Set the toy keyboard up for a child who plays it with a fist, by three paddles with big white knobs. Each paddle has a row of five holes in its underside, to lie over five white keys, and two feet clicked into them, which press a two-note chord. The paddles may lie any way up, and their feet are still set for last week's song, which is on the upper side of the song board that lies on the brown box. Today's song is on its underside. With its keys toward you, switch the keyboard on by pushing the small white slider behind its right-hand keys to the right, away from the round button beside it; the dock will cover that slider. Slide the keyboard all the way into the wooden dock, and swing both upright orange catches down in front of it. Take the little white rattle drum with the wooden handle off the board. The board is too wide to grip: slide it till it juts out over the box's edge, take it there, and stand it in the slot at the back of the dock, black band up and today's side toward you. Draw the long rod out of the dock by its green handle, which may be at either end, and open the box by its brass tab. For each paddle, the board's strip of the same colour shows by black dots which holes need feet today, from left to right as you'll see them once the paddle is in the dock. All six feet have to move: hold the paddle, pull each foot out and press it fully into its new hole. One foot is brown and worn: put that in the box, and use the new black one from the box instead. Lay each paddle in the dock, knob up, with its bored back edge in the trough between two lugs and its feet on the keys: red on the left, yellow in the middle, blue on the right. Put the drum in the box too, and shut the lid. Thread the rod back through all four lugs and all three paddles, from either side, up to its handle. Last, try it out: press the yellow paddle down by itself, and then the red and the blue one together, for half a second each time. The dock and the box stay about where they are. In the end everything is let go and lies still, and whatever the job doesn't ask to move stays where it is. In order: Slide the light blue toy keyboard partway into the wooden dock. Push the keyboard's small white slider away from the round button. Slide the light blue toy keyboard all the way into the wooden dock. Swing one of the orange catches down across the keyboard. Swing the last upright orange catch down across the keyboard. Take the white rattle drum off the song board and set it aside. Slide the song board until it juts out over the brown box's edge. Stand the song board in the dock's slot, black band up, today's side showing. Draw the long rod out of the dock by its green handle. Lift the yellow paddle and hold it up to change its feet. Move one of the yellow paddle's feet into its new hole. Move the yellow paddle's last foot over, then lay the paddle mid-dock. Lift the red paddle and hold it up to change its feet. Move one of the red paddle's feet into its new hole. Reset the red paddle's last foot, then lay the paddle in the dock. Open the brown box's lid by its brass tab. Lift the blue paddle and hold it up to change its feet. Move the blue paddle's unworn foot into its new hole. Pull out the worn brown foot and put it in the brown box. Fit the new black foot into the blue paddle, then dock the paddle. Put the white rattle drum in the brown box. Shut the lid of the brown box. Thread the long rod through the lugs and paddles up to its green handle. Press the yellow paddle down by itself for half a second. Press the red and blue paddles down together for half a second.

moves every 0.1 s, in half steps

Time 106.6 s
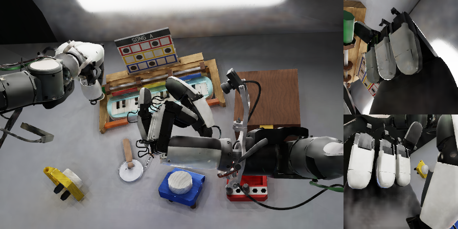C551 R465622357448509585584522550026 L417669404543590505490500599015

L500500500500500500508
hold
hold
hold
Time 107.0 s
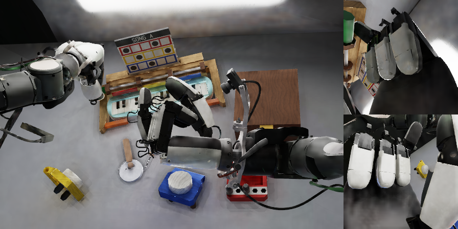C551 R465622357448509585584522550026 L417669404543590505490500599014

L487500498
L475498496
L461500495
L444498495
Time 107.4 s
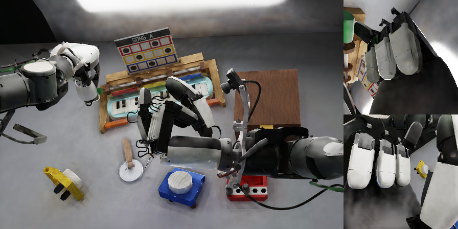C551 R465622357448509585584522550026 L413669404543590505490500600014

L459498497
L461498498
L465498498
L465498498
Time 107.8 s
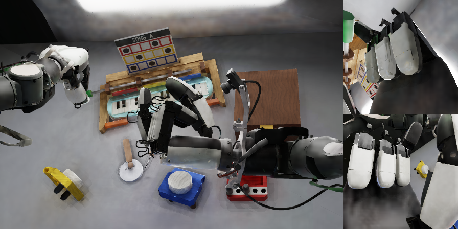C551 R465622357448509585584522550026 L407669403544590504490500600014

L471498499
L477498498
L480498499
L480498499
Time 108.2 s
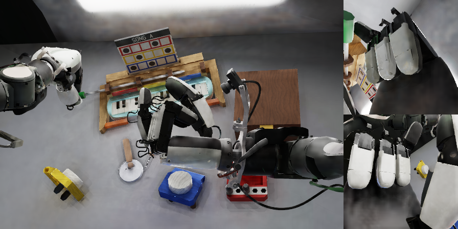C551 R465622357448509585584522550026 L403669403543590504490500599014

L480498499
L480498499
L479498497
L484498499
